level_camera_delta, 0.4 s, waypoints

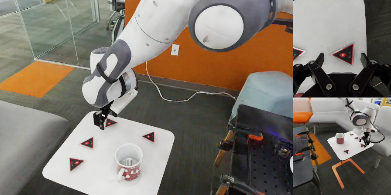R -136 617 600, 0 100 0, 47 0 88, 87. Camera 632, 3 61 79, 100 -5 0

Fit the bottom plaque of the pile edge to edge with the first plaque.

R535450487500525499501
